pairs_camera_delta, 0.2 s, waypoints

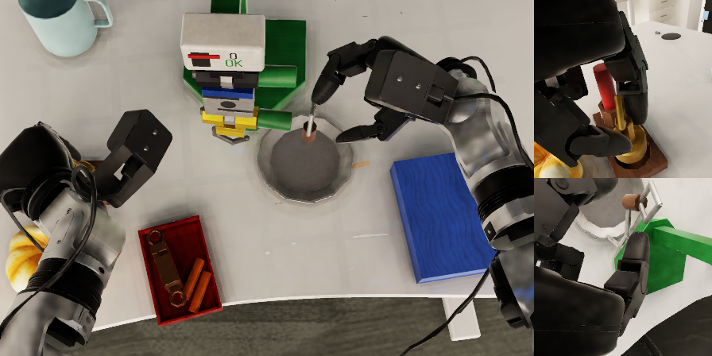R 72 -68 736, -71 54 45, -44 -84 31, 41, tips 2 56 132, 0 108 128, -44 44 62. L -219 -9 771, 2 16 99, 61 78 -14, 15, tips 18 -70 128, 17 -89 131, -33 -36 59. Camera 777, 0 -35 -94

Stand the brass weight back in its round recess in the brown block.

R: position x=-1 y=+0 z=+1 rotation rx=-0.1 ry=-0.1 rz=-0.1 grip=-1 thumb thumb_x=+0 thumb_y=+0 thumb_z=+0 index index_x=+0 index_y=-1 index_z=+0 middle middle_x=+0 middle_y=+0 middle_z=+0 | L: position x=+0 y=+2 z=+6 rotation rx=-1.5 ry=+2.0 rz=-0.7 grip=-15 thumb thumb_x=+0 thumb_y=+0 thumb_z=+0
